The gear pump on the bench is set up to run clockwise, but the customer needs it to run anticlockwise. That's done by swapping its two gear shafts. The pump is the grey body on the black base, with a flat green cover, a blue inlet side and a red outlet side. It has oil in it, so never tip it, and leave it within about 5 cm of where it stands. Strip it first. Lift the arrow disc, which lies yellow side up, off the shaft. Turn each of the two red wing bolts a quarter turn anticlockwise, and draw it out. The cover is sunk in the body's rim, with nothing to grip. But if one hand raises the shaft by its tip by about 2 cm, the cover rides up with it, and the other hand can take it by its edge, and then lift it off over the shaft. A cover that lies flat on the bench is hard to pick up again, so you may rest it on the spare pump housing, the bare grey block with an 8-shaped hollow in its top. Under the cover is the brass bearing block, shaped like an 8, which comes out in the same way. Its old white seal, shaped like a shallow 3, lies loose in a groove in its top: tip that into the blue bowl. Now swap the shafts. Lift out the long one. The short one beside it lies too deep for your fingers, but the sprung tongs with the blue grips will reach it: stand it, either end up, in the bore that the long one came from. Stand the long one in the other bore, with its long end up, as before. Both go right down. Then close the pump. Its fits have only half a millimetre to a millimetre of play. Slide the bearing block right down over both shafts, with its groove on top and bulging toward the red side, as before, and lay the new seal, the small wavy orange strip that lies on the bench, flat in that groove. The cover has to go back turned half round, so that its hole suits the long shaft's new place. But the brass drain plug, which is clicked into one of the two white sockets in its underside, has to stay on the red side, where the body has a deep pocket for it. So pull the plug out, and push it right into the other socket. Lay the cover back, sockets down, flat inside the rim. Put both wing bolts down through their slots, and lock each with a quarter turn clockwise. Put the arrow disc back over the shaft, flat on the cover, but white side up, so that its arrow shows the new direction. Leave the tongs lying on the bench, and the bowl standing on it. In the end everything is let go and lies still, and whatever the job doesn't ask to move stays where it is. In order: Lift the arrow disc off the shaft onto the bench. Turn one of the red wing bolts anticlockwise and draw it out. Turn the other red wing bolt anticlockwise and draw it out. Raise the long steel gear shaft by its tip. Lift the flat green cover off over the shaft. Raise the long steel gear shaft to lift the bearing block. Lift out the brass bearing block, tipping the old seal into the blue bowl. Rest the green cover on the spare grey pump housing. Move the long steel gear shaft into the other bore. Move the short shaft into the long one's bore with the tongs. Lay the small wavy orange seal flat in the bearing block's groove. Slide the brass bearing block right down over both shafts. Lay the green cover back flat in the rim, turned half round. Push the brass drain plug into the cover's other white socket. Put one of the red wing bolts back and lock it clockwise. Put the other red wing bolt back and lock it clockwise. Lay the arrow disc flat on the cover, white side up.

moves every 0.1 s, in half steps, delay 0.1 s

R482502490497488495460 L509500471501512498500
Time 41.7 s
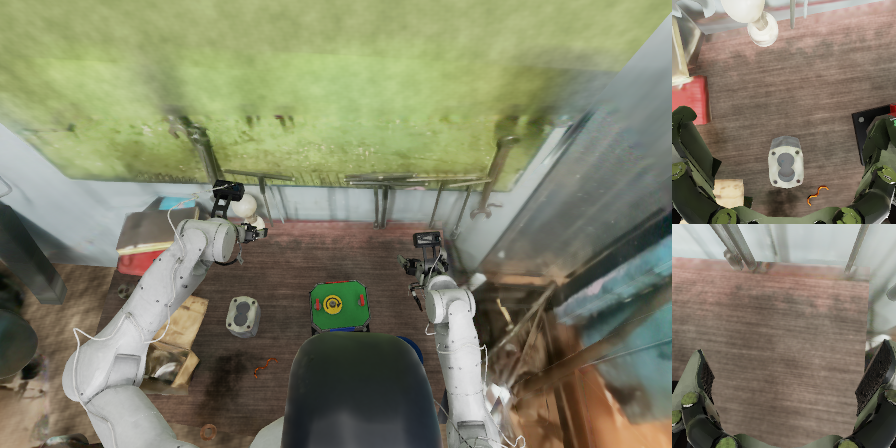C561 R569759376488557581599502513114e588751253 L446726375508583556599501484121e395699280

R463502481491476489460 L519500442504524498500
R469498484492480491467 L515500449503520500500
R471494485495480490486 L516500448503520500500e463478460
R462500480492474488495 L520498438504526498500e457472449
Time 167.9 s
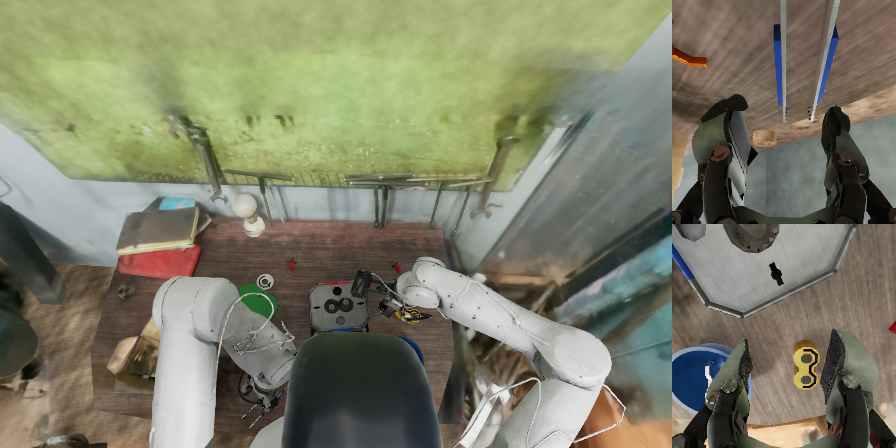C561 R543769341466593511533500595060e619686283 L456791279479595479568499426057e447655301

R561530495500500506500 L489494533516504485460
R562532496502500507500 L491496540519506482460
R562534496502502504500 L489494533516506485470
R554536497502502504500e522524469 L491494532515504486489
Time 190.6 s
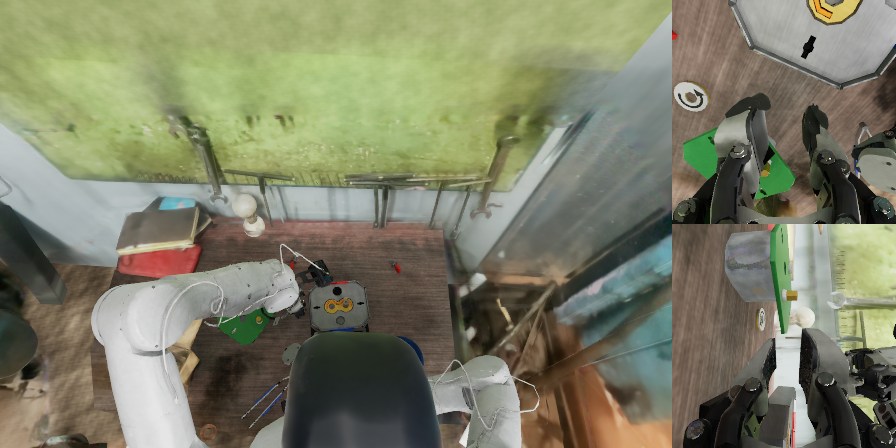C561 R470773308419509559495401510019e593733280 L478766336516598515555504417025e430645294

R458508508509500502500e461524493 L454500486500480497500
R450516517511502502500e450528490 L439498484502472494500e435500474
R461512511507502501500 L450500488500480497500e446502479
R471516515 L457498486500482497500
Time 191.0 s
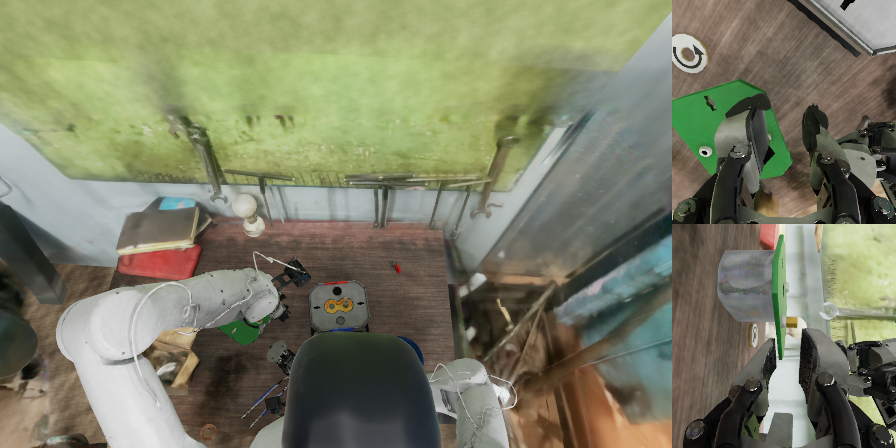C561 R462775310420505559497400503019e583738279 L469766333516597518567502426025e420644290

R472522523 L452498487503478497500
R472520523 L451500486501478496500
R484510512 L473500492500488497500
R496502505 L477500493500490500500
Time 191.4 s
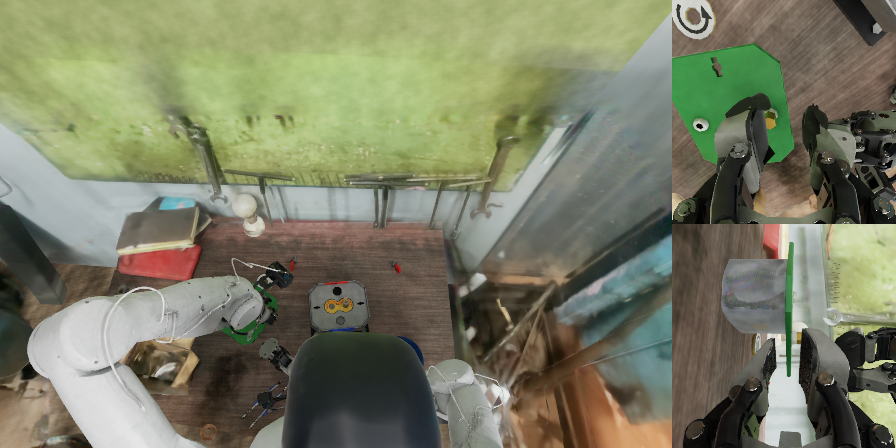C561 R457779314420505559496400503019e577739279 L461766331516596521577501436025e412644285

R499500502 L476500494501490498500
L474500493501490498500
L478500494500490500500
L483500495500492500500
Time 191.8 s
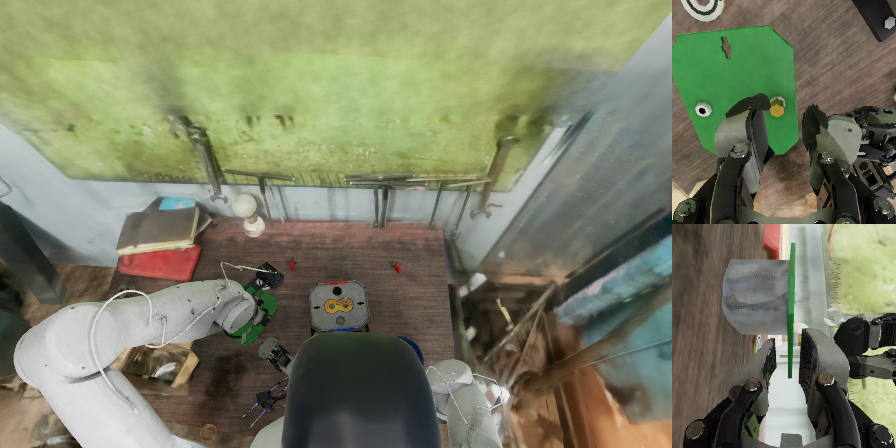C561 R457779314420505559496400503019e577740279 L457765330516596522580501441025e409644283

L484500497e481506488
L487500497500494500500e480508490
L490500496501494498500
L488502495501494498500
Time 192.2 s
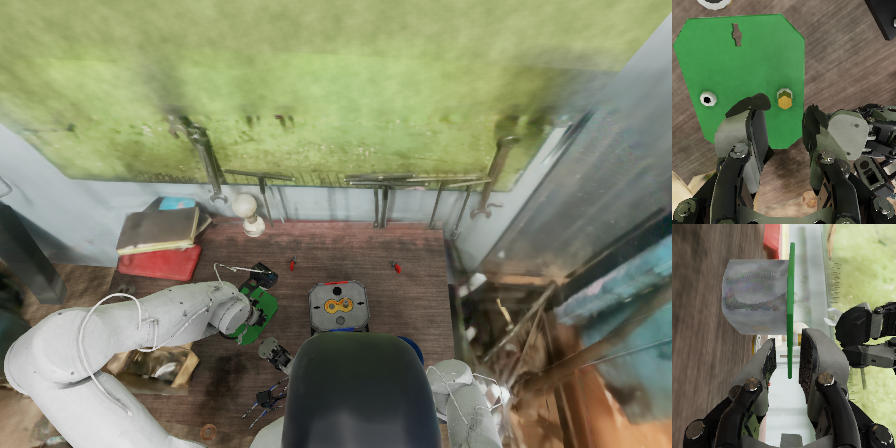C561 R457779314420505560497400503019e577740279 L454765330515596523583500444025e406644281

L490502496
L494500498
hold
hold
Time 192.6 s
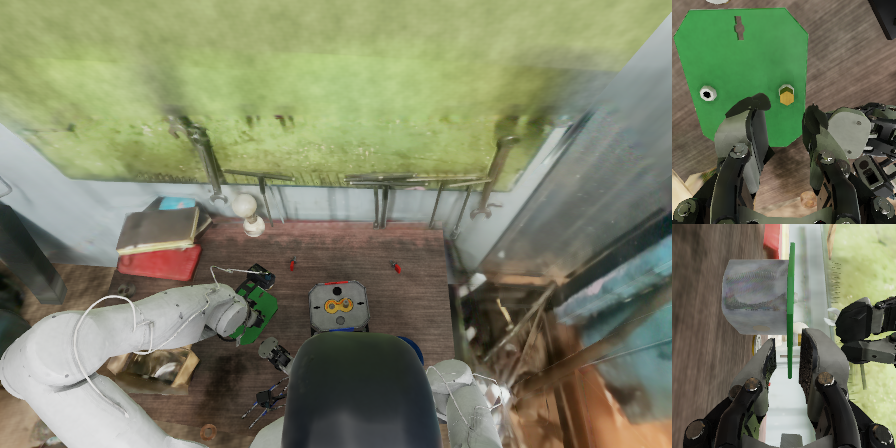C561 R457779314420505560497400503019e575740279 L453765329515596524584500445025e405645280

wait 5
R479500518
R457500537502498501500
R468494528
R485496517
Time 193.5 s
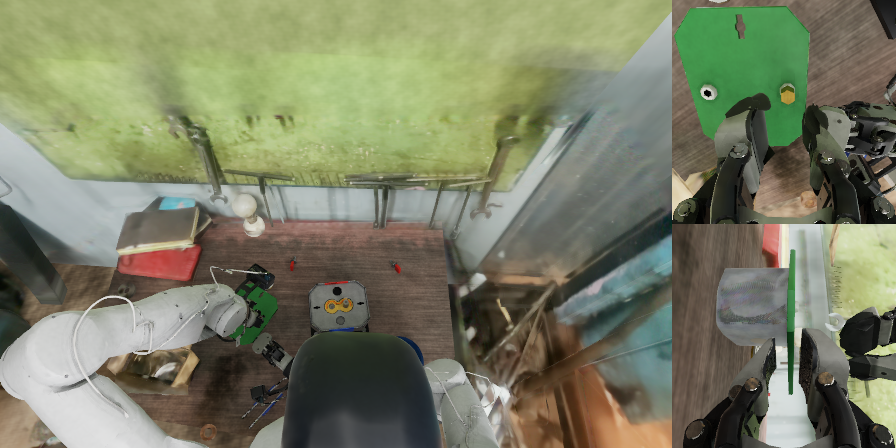C561 R451779318419504559497400503019e572740280 L453765329515596524584500445025e405645280

R489500512
R491498511500500500481 L500520500
R498498506500500500481 L500534500
R500498503501500498493 L500532497
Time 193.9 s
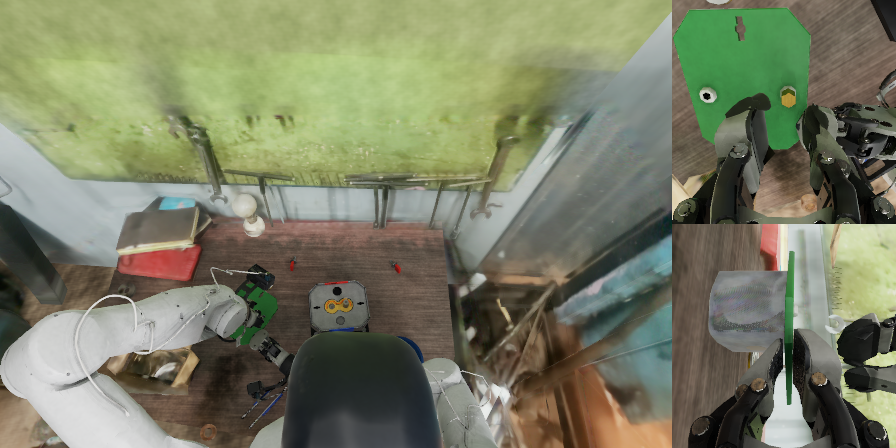C561 R450779319419504559497400503006e570739280 L453769329515596524584500446025e405646282

R502500501501500498495 L503524500
R502500501500500500495 L503522503
R502500501500500500495 L502522501
L500518500
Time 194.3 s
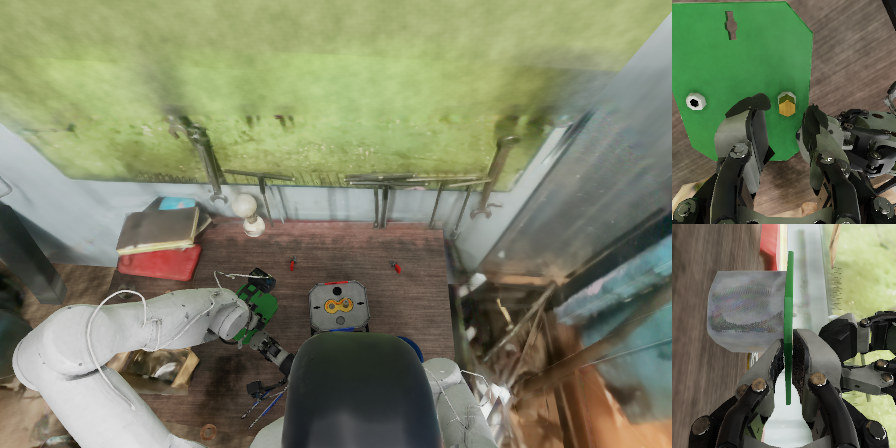C561 R450779319419504559497400503006e570739280 L453773329515596524584500446025e406649284

L503516500
L502510501
L502510501
L503512503
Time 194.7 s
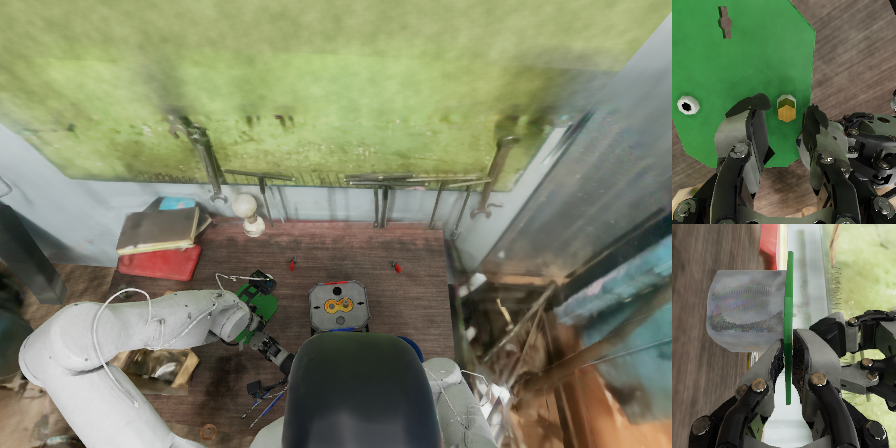C561 R450778320419504559497400503006e570739280 L453775329515596524584500446025e406651286

L503514500
L502508501
L502504501
hold
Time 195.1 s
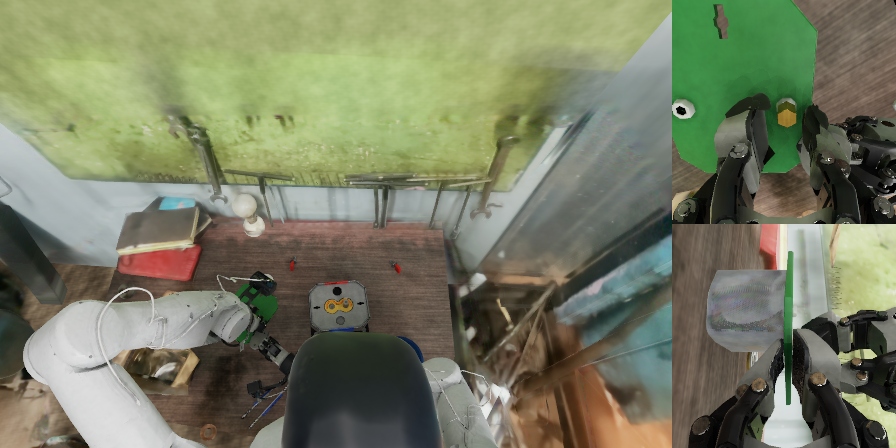C561 R450778320419504559497400503006e570739280 L453777329515596524584500446025e407652287

L502500501499500502475
L502500501499500502475
L503500503500500500486e496506499
L502500501500500500487e493506499
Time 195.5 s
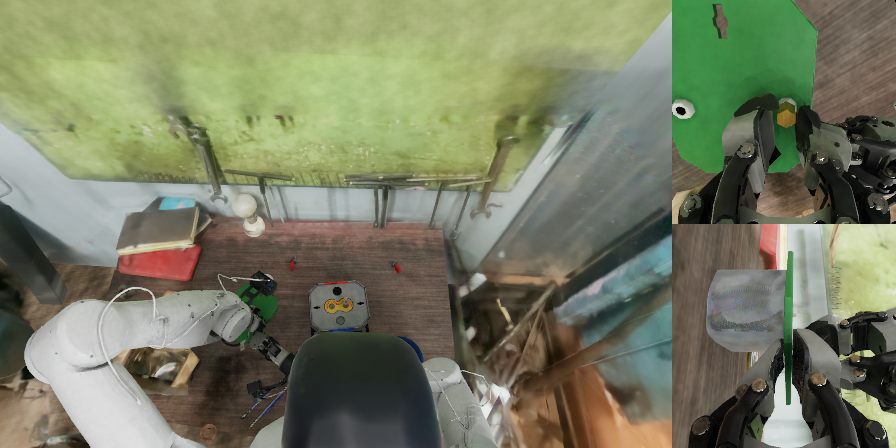C561 R450779320419504559497400503006e570739280 L453777329514596523584501445014e407652287

L502500501500500500487
hold
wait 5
L500488500
L500476500
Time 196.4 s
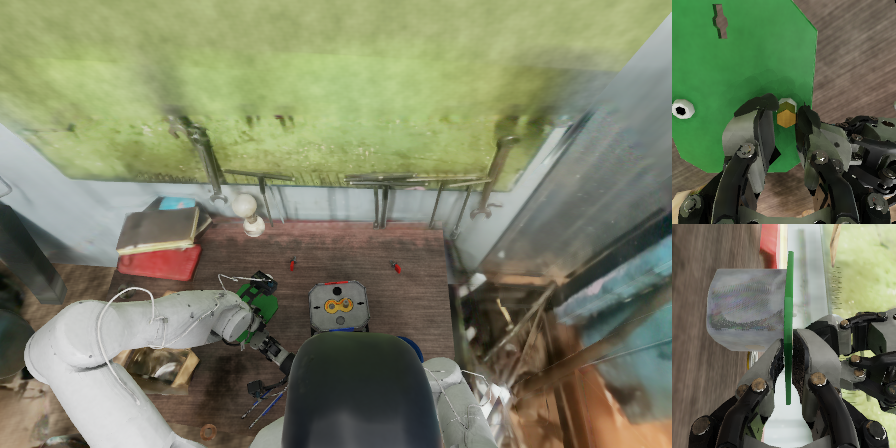C561 R450778320419504559497400503006e570739280 L453777329514596523584501445014e406651286

L496468505
L492470506
L467484519
L448496529
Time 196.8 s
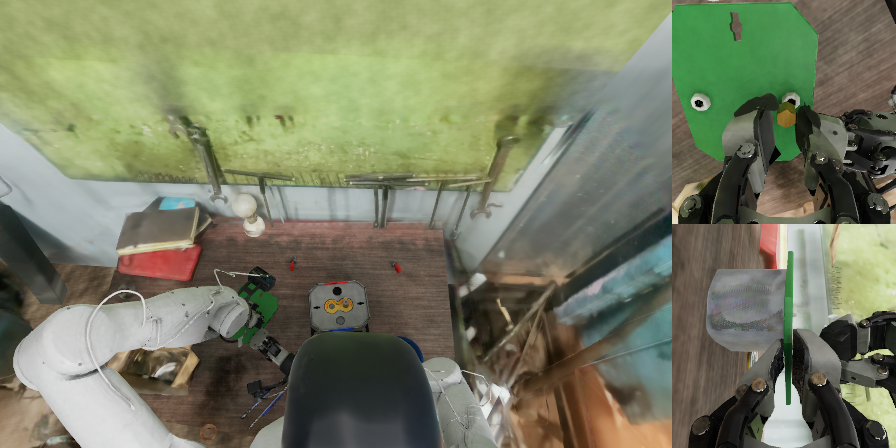C561 R450779320419504559497400503006e570739280 L451771331515596523583500445014e405649283

L443500532
L452502527e477512487
L459502522e478514489
L469502518
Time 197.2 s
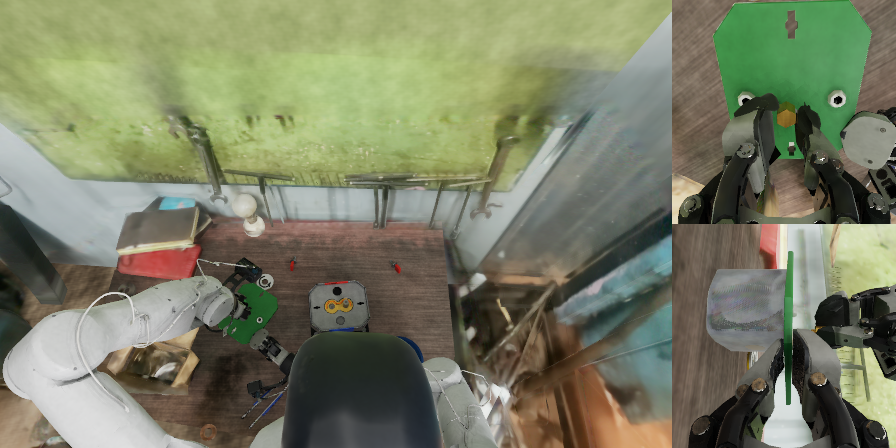C561 R450778320419504559497400503006e570739280 L441771337514596524584501445014e402650281

L474502512
L476502509
L480504504
L483504504
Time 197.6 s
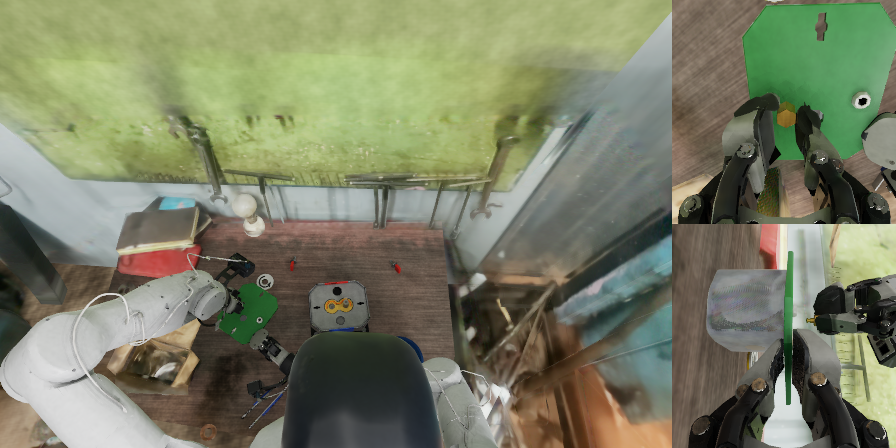C561 R450778320419504559497400503006e570739280 L437771340515596524584501445014e400651281

L486504501
L489506501
L490510499
L490512499
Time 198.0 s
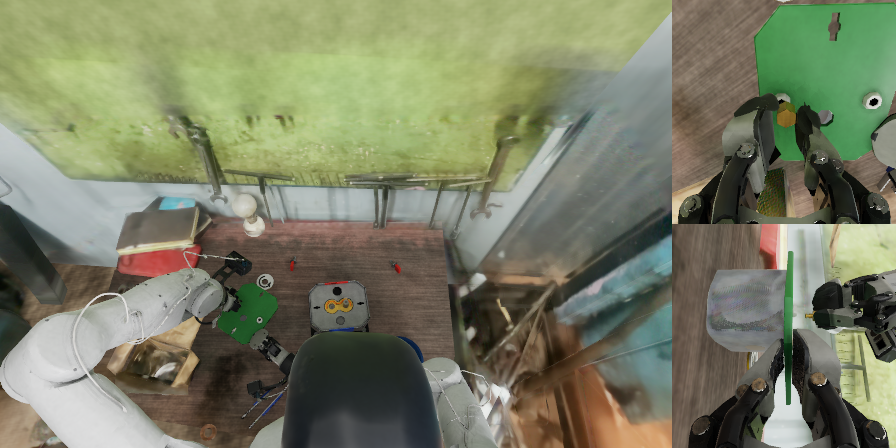C561 R450778320419504559497400503006e570739280 L436772341514596524584501445014e400652281

L491510498
L494506498
L497504497
L497502497
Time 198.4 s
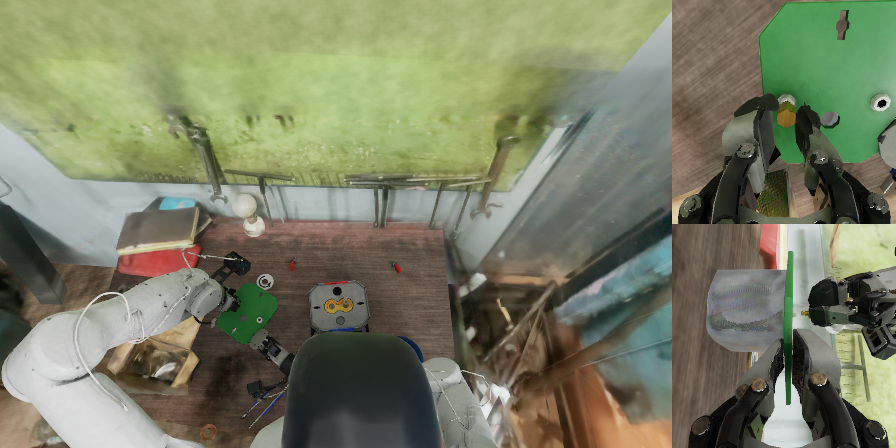C561 R450778320419504559497400503006e570739280 L435773341514596524584501445014e400653281

L498502496
L498502496
L498502496
L498502496
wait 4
L500502497
L500506494
L500504497
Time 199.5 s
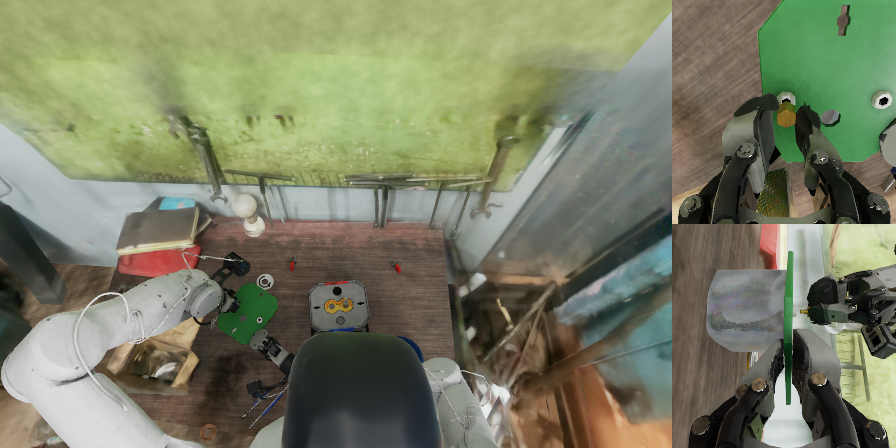C561 R450778320419504559497400503006e570739280 L435774340514596523584501445014e400653281

hold
L499502502
L499504502
L500504503
L499504504
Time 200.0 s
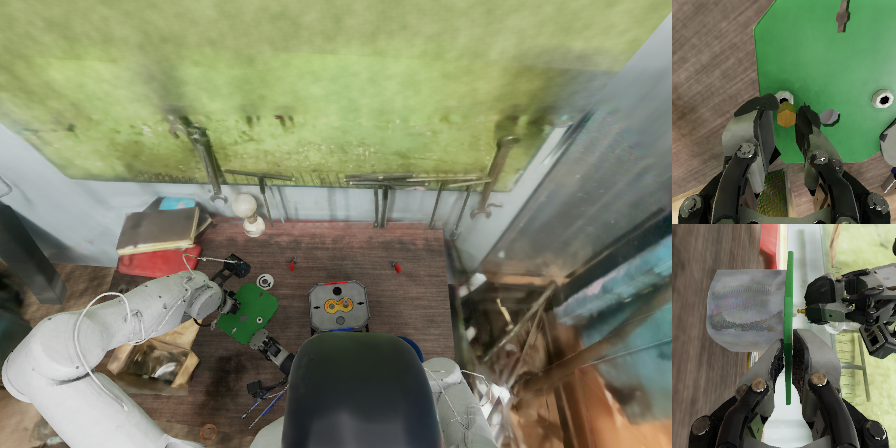C561 R450779320419504559497400503006e570739280 L435774340514596523584500445014e400653281

L497502503
L497502500
L500502500
L503504500
L500506500
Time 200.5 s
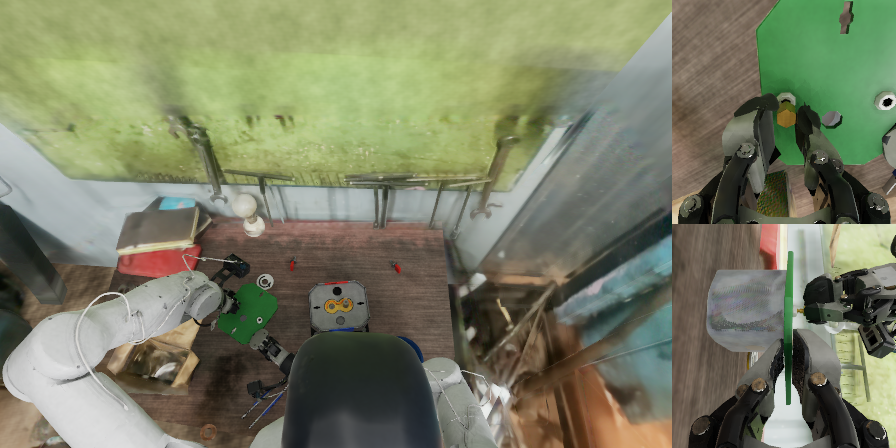C561 R450779320419504559497400503006e570739280 L434775340514596524584501446014e400654282

L500508500
L500510500
L503510500
L501510498
